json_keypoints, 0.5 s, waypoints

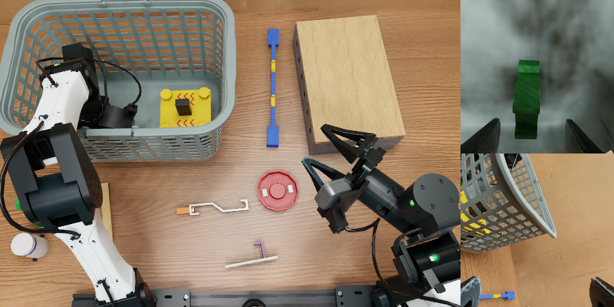R 245 -91 291, 68 73 -6, 37 -26 89, 76. L 390 382 54, -3 24 -97, -100 2 4, 44. Camera 21 35 895, 34 3 -94, -2 -100 -4
{"right": {"points": [163.3, -178.8, 298.2, 227.4, -78.5, 248.0, 262.5, -103.8, 333.6]}, "left": {"points": [393.4, 352.7, 170.2, 358.1, 382.2, 54.9, 421.6, 380.9, 52.6]}}

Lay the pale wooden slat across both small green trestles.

{"right": {"points": [163.3, -178.7, 298.2, 227.5, -78.4, 247.8, 262.6, -104.0, 334.0]}, "left": {"points": [376.6, 330.3, 362.3, 376.4, 353.1, 240.1, 437.7, 360.5, 258.4]}}
